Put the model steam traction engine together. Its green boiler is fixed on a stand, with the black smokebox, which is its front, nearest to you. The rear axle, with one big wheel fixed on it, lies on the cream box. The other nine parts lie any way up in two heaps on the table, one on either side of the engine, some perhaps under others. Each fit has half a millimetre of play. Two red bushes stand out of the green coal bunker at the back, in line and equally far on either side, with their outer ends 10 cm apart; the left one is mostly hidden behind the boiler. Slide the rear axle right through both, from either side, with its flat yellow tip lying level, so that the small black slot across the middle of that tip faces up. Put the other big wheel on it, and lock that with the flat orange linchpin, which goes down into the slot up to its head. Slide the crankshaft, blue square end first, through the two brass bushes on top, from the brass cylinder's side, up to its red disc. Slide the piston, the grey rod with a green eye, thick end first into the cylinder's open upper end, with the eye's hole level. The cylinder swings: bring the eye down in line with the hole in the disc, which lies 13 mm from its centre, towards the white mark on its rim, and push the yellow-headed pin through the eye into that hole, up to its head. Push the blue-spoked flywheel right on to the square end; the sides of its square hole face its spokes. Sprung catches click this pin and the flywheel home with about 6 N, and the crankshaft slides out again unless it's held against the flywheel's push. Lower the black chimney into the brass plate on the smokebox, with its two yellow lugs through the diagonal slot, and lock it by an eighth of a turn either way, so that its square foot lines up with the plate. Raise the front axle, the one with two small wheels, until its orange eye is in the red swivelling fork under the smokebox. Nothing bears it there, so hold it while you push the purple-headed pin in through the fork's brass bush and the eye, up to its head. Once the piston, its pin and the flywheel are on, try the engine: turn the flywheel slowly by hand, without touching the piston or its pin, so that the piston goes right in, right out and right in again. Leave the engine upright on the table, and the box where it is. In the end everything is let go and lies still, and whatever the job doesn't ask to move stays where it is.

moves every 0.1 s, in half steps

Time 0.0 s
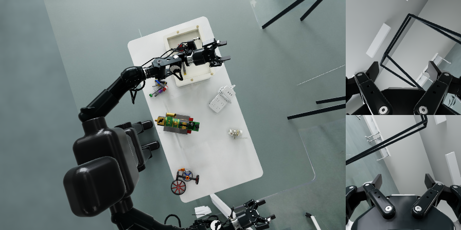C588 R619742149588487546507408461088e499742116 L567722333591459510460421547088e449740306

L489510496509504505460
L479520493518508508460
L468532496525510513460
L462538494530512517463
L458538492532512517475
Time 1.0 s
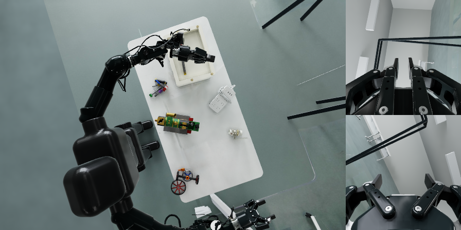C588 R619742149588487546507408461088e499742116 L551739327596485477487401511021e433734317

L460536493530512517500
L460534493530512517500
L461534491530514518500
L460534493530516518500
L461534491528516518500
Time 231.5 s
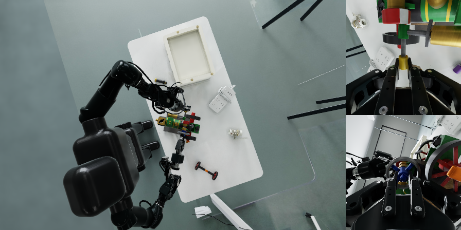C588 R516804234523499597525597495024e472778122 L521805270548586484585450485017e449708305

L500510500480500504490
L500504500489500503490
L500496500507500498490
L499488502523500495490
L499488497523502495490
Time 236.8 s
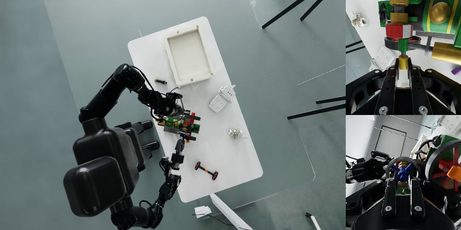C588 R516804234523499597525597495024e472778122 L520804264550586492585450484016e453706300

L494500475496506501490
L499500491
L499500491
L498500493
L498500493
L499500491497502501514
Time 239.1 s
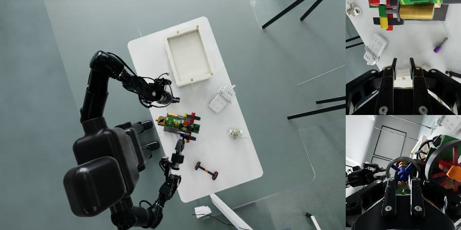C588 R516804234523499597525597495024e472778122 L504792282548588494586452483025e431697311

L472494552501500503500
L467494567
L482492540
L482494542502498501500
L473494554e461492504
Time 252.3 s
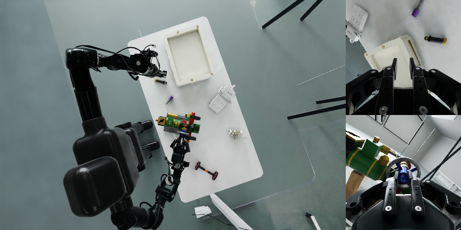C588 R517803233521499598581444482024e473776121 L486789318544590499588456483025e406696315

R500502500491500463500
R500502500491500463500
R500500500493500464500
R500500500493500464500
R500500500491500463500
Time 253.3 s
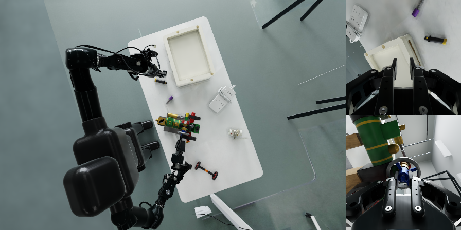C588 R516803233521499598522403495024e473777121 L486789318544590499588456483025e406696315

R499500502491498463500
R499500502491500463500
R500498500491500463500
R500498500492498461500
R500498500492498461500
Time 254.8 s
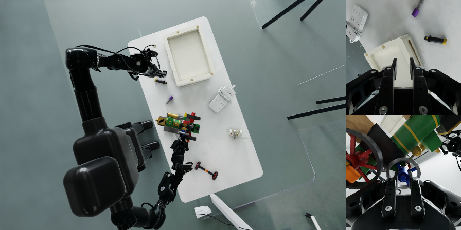C588 R516803234521501598426434516024e476775121 L486789318544590499588456483025e406696315

R497498501492498461500
R497498501492498461500
R497498503491498463500
R497498503491498463500e517488499
R497498503491498463500e515490501
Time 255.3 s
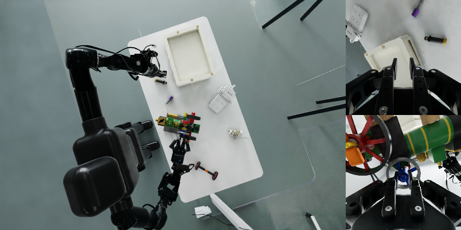C588 R516803234522501598409465521024e478773121 L486789318544590499588456483025e406696315

R497498503492498461500
R495498503491498463500
R496498501491498463500
R496498501496498480500
R497498503
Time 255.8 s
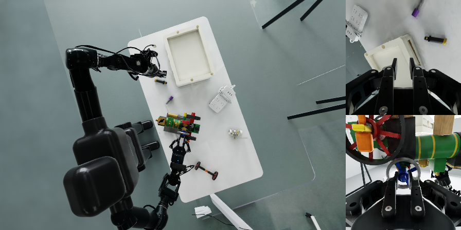C588 R516803234522501598403492522024e480772121 L486789318544590499588456483025e406696315

R497500503
R497498503
R497498503
R497498503
R497498503
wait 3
R497500501500498500515 L497506509507506504500
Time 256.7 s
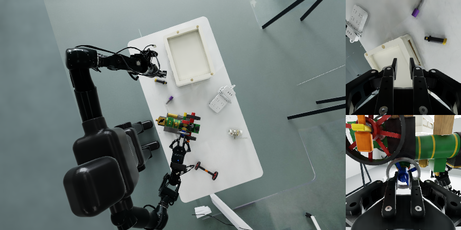C588 R515803234521501598403492521026e480772121 L486790318544590499588457482025e407695315

R497500501500498500515 L494514517515512507500
R503500499500500500510 L492522525520518509500
R509500497 L491526527523522512500
R502500469 L491528527523524514500e546482488
R496500442 L491530527523526514500e547486486
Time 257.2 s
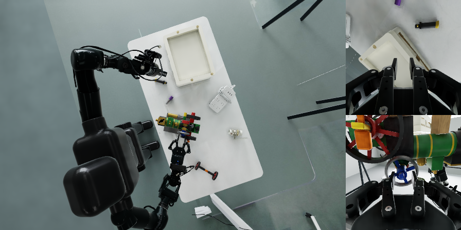C588 R515802233520501598402492520038e480772120 L485794324538592508587468462025e414693313

R505500442505504516500 L490532528523528514500
R517496457511508531500e472502478 L492534525521528513500
R522490472512508534500e475508487 L493536521521526513500
R522492478513506536500 L494536519519528513500
R527488484514506534492 L495538515519530513500
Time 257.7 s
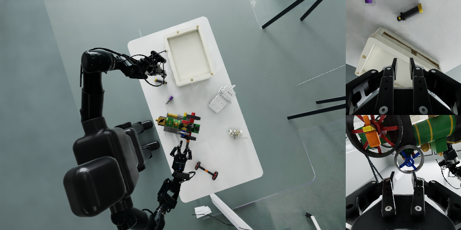C588 R519799223526496597410463523037e475771114 L484803331530594518574489433025e425694311

R533490484512506534492 L493538515519528513500
R530490485513506536494 L495540509517528512500
R532490487513506536500 L495540509516530514500
R531490489512506534500 L494542504516530514500
R533488490512508534500 L495542503517530512500
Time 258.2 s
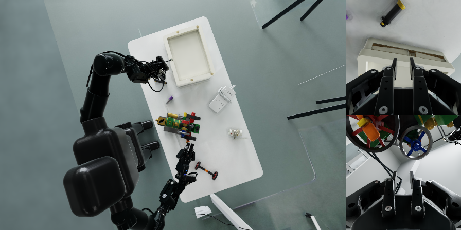C588 R528796220533494594428434521030e475771114 L483813334526593526553508416025e435698309

R533486490514506534500 L494542498515532513500
R531486489514504534500 L495542496513532513500
R533486490514502534500 L496540494513532511500
R535484491514502534500 L492540491513532513500
R535486491514502534500 L493540489513532513500
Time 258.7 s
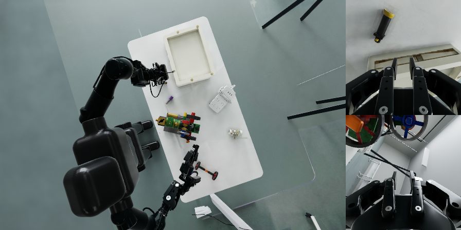C588 R535792218537493593451414513030e475771114 L482821333525592529528522407025e444703307

R535488491512502534500 L493540489511532510500
R537486489511502535500 L491540489511534510500
R537484489514502534500 L489540488511534510500
R535484491514500534500 L488536485511534510500
R535488491514500534500 L485534482509534510500
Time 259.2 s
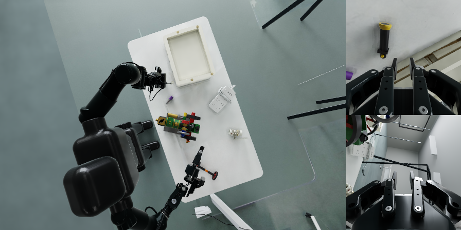C588 R545788216539494592486401500030e477770115 L481831330528591531493534406025e452711303

R535486489512502534500e501504504 L483536475508530507500
R536488487511502535500e499504504 L478538471508526507500
R530488487515500537500 L482550479504514506500
R530492485514500534500 L490560492
R534490482512500534500 L496538499
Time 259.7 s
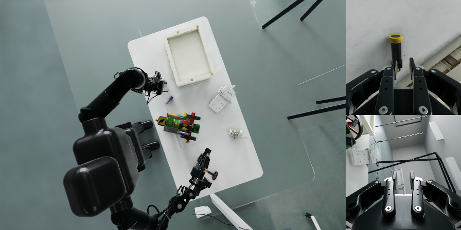C588 R553785213541496591519403487030e479769116 L478842326529591531478538410025e456720301

R533490477512500534500 L498514499
R532492475514500534500
R532496473514500534500
R531498470512500534500
R529496470512502534500
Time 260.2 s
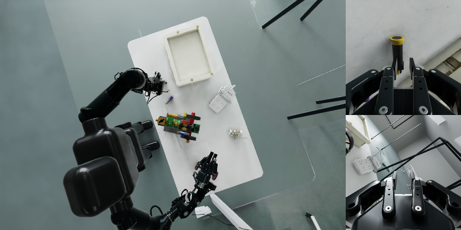C588 R560784207541498591550417475030e482767115 L478843326529591531478538410025e456722301

R526498467512502534500
R524500466512500534500
R525504464512500534500
R522504465512502534500
R518506464510504533500
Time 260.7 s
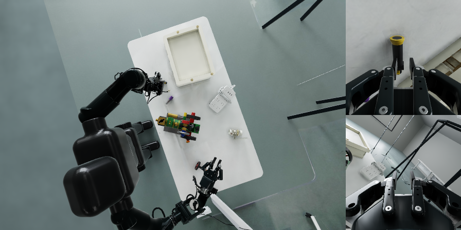C588 R565784200542499591571438467030e484764114 L479843326529591531478538410025e456722301

R518506464509504535500
R519508462511502535500
R517508461511502535500
R517512461511504535500e512478489
R515512463511504535500e512476489
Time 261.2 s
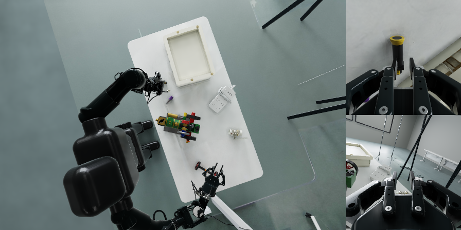C588 R568787191543503590587473460030e485760112 L478843326529591531478538410025e456722301

R511516461508506534500
R508518463510508533500
R500526468509508535500
R499530470505508535500
R494526475507508536500
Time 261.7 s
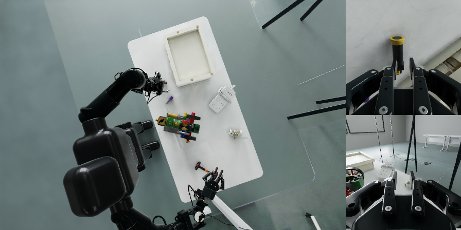C588 R569793183547510588588506453030e486756109 L478843326529591531478538410025e456722301

R490528480508508534500
R486530485508508534500
R484534486507510536500
R483534488505514535500
R480532489503516535500
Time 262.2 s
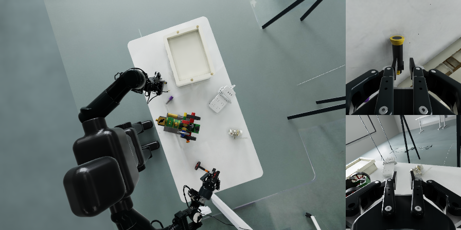C588 R565801180551520584576536446030e483754105 L478843326529591531478538410025e456722301

R478532490501518534500
R480532491501518534500
R478534490501518534500
R480534491501520534500
R478534490500522532500
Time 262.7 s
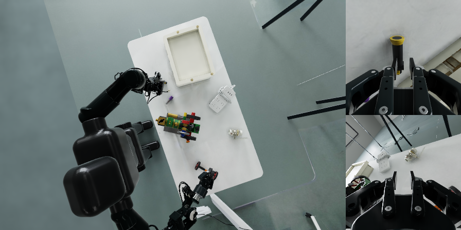C588 R561809179556534576553556436030e479752101 L478843326529591531478538410025e456722301

R477532492499522529500
R477534492497524528500
R479532493496526526500
R477532494496528526500
R477532494496528526500
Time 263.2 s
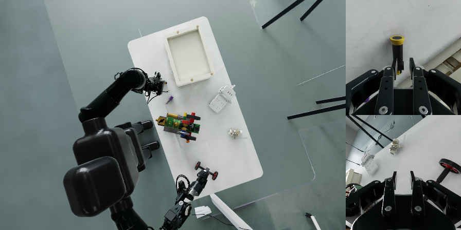C588 R555818176562553558517563424030e477753100 L478843326529591531478538410025e456722301

R478532497498528525500
R480530497497528522500
R479532499497530520500
R479532499497532520500
R478534501496532520500
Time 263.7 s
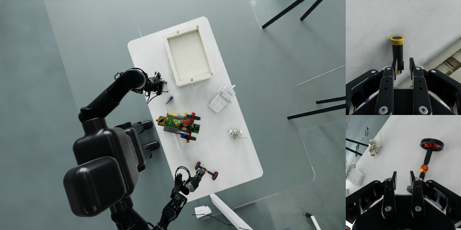C588 R551827174564567537482559422030e477758103 L478843326529591531478538410025e456722301

R480532502496532518500
R483530507499532516500
R485530506499530516500e535506533
R491520508499518510500e539488522
R509508499497506501500
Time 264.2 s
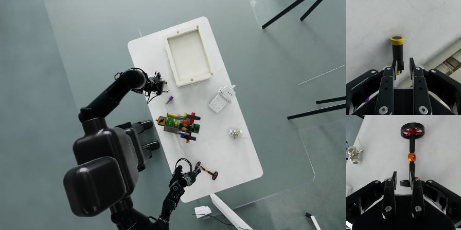C588 R547834174562576520458554427030e482761109 L478843326529591531478538410025e456722301

R508512496
R501518498
R498518499e515490505
R497520497e517488506
R508510494
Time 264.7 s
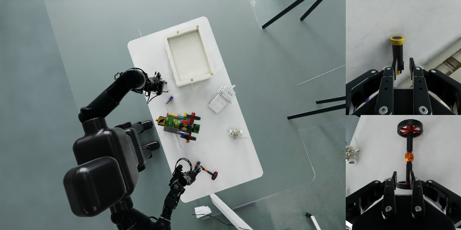C588 R547838174562576520457554427030e484760110 L478843326529591531478538410025e456722301

R506512496
R501510498
R499506497
R497504497e508494503
R497504497e508494503
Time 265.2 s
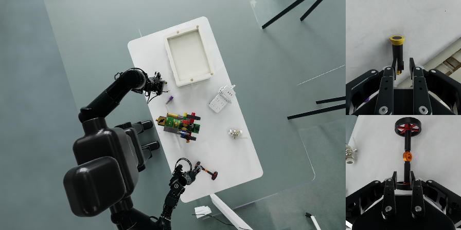C588 R547840174561576520457553427030e484760111 L478843326529591531478538410025e456722301

R505496497
R504498499
hold
hold
hold
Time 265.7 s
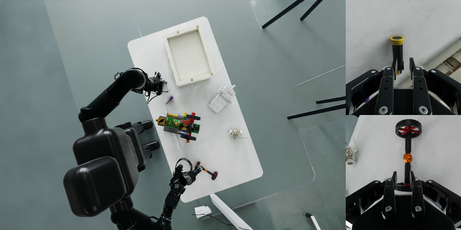C588 R547839174562576520457553427030e485760111 L478843326529591531478538410025e456722301

hold
hold
L500506500
L500512500
L501512498
L501512498
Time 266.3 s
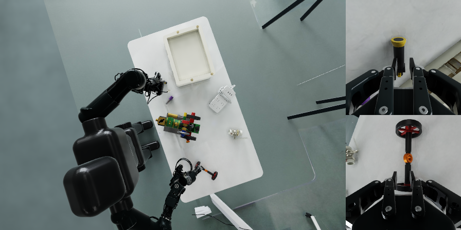C588 R547839174562576520457554427030e485760111 L478845326529591531478538410025e457724301

L501512498
L500512500
L502512501
L502514501
L501512498
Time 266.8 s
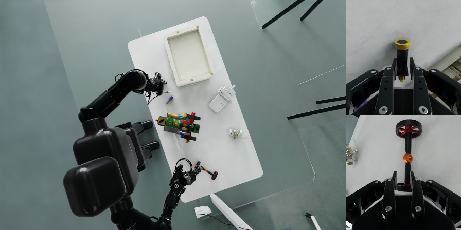C588 R547839174562576520457554427030e485760111 L479848326529591531478538410025e457727301

L501510498
L500508500
hold
hold
L503500499498502499474
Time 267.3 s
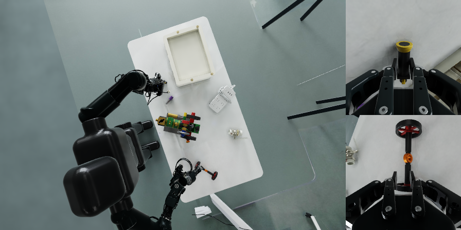C588 R547839174562576520457554427030e485760111 L478849325529591531478537410023e457728301

L503500499498502499474
L499498502500500500480
L499498502500500500480
L499500502500500500480
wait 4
L500486500496494501490
L500472500491488501490
L504476501485478501490
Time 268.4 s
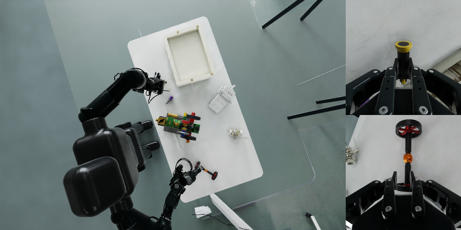C588 R547839174562576520457554427030e485760111 L478847325527592528481534408020e456725302

L504488499480470502490
L504494501478468501490
L506496502477470499490
L505496504480468497490
L501498503480468497490
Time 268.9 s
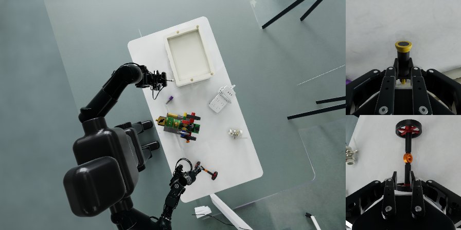C588 R547839174562576520457554427030e485760111 L478846325519597515510513401020e451722307

L500500500478470497490
L499500502476468496490
L501500503479468495490
L501500504479468493490
L499502502480468491490
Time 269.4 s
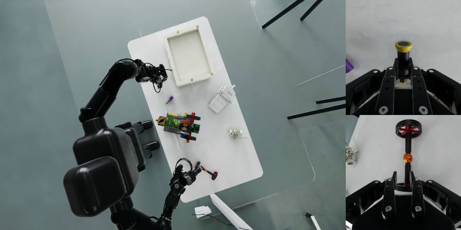C588 R547839174562576520457554427030e485760111 L478846324522598500538492408020e445724311

L499500504480468491490
L498500499479468489490
L499500502481468487490
L497502501481468487490
L497502501481468487490
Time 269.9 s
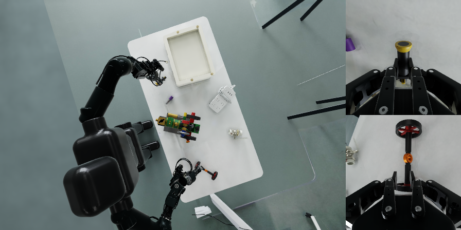C588 R547839174562576520457554427030e485760111 L478846324534594491560471426020e438727316

L497502503484468486490
L497500501484468484490
L496502499484468484490
L496502499485468482490
L496502499487470483490
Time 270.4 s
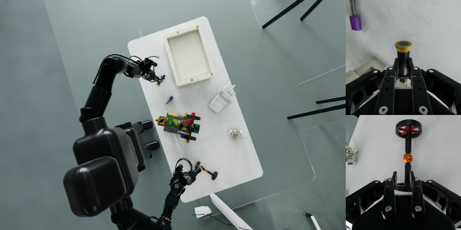C588 R547839174562576520457554427030e485760111 L479846324549586490571453448020e431730318

L494504498487470483490
L497506497487468481490
L495508496490468480490
L495508496492470480490e460536506
L494510494492470480490e457538502
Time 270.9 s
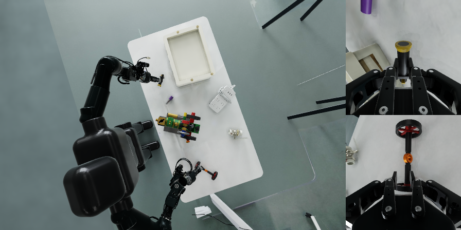C588 R547839174562576520457554427030e485760111 L480847324568574501571434475020e423738320

L494510498493474483490
L493516496495480490490
L499510496497490495490
L500504494e487508500
Le489504501
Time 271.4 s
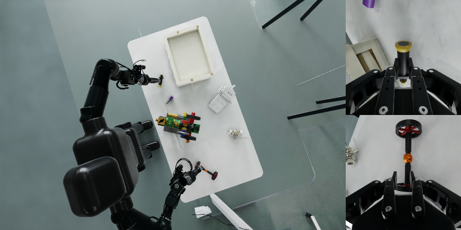C588 R547839174562576520457554427030e485760111 L479848323572569506569429485020e419743319

hold
hold
hold
hold
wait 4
L500504500499502497490
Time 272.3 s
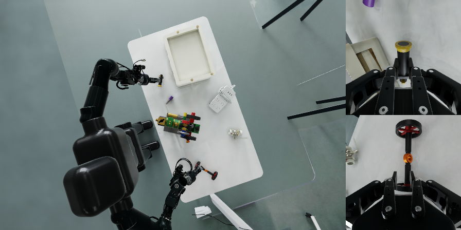C588 R547839174562576520457554427030e485760111 L479849323572569507569429486020e418744319

L500508500497502495490
L500508500
L501506498e481512500
L500504500e477510501
L496502505
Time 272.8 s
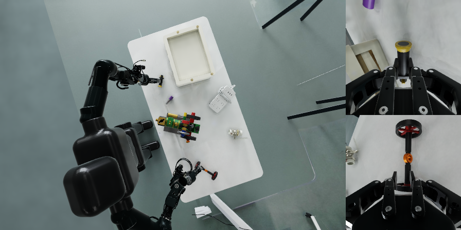C588 R547839174562576520457554427030e485760111 L480850323574567505567427486020e416746319

L496504505
L497504503
L497506501
L500500500
hold
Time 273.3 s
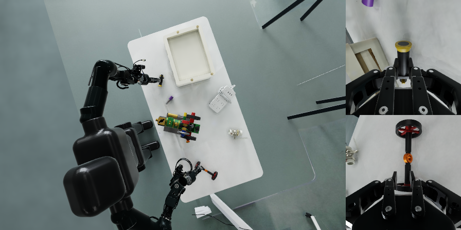C588 R547839174562576520457554427030e485760111 L480850323574567506567427486020e416746319

hold
hold
hold
L500500500501500498514
L500498500501500498507
L500496500500500500510
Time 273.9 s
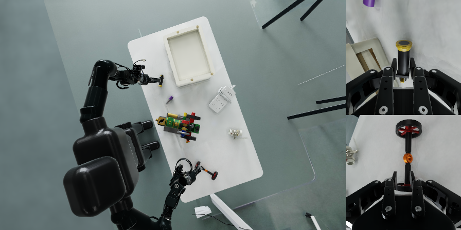C588 R547839174562576520457554427030e485760111 L480849323574567506567427486028e415746319

L499496502
L497490501500500500507e478496503
L496486501500500500505e472494503
L487476502501498498505
L480468502
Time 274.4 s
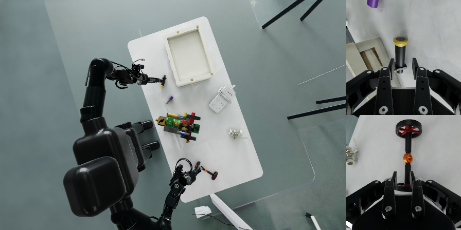C588 R547839174562576520457554427030e485760111 L478846323574567505567427486036e411743320

L478462501
L476458502
L487472502
L497488503e485494501
L502496501
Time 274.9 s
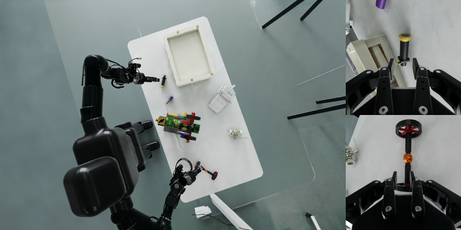C588 R547839174562576520457554427030e485760111 L474840323574567506567427485037e407737321

hold
hold
hold
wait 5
L507498498501502511509
L514496496499504521509
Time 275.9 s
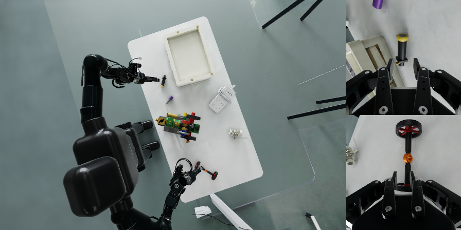C588 R547839174562576520457554427030e485760111 L474840323570571505571431485042e407736322

L527486494499506527506
L528486497499506534500
L535482495499506534500
L535482495499506534500
L539486492499506534500
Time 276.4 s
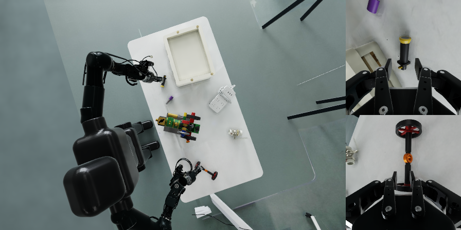C588 R547839174562576520457554427030e485760111 L478838322546589502587455482045e413729322

L539490492499506534500
L537498491499508534500
L532508492499508534500
L523516493500504519500
L515518494
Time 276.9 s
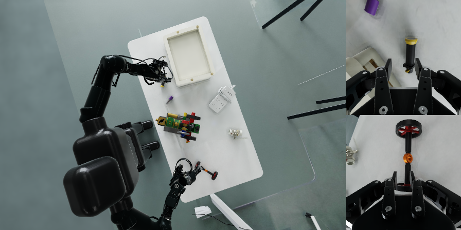C588 R547839174562576520457554427030e485760111 L485839321520598500596480478045e429731319

L499518496
L497516497e522498492
L499516497499502502500e524496491
L503514499
L503512497
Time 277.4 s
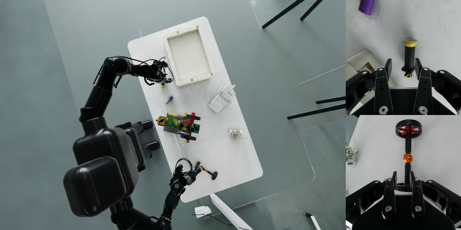C588 R547839174562576520457554427030e485760111 L485843321520598500596481478045e432732318

L499508496
L499504497
hold
hold
L499502496
L499502497
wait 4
L500506500
L500512500499500502500
